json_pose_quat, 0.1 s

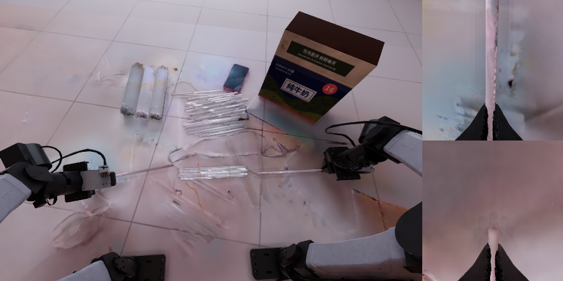R 255 -414 29, 2 0 -100, -100 -1 -2, 6. L 254 349 34, 29 -9 -95, -95 -15 -28, 6. Camera 121 3 590, 42 -4 -91, -5 -100 3
{"right": {"position": [0.255, -0.414, 0.029], "rotation": [0.007, -0.711, 0.703, -0.008], "gripper": 0.006}, "left": {"position": [0.254, 0.349, 0.034], "rotation": [0.064, -0.744, 0.650, -0.141], "gripper": 0.006}}

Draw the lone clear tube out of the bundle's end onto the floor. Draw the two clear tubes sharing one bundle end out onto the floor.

{"right": {"position": [0.269, -0.429, 0.016], "rotation": [0.034, -0.714, 0.699, -0.023], "gripper": 0.000}, "left": {"position": [0.264, 0.371, 0.031], "rotation": [0.150, -0.749, 0.614, -0.198], "gripper": 0.000}}
